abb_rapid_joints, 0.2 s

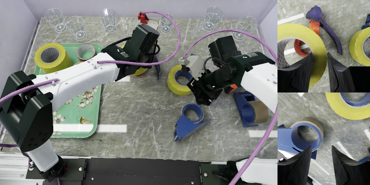R joints 15 85 62 -53 -16 -34, 257 -204 108, 13 32 -94, 80 -60 -9, 38. L joints -43 109 83 -16 -18 -18, 404 -2 139, 73 -24 -64, -29 -96 3, 27. Camera -1 2 731, 40 3 -92, 3 -100 -2
T_ROB_R: MoveAbsJ [15.4,85.4,62.1,-53.4,-16.0,-34.3], vmax, fine, tool0;
T_ROB_R: g_MoveTo 37.7;
T_ROB_L: MoveAbsJ [-43.0,108.7,82.9,-16.2,-17.9,-18.4], vmax, fine, tool0;
T_ROB_L: g_MoveTo 26.6;

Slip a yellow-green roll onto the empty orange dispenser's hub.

T_ROB_R: g_MoveTo 37.6;
T_ROB_L: MoveAbsJ [-42.8,109.9,83.9,-13.8,-16.5,-18.9], vmax, fine, tool0;
T_ROB_L: g_MoveTo 8.8;
